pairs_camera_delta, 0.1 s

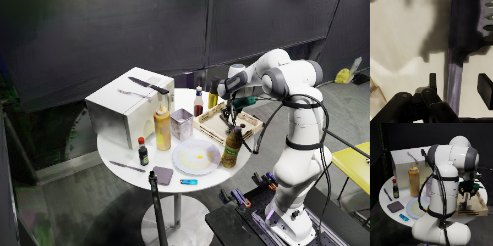R 270 -22 1574, 0 79 62, -91 26 -33, 49. Camera 1031, 0 -78 -63

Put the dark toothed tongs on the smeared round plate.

position x=-2 y=-3 z=+3 rotation rx=+0.2 ry=-0.4 rz=+0.2 grip=+1
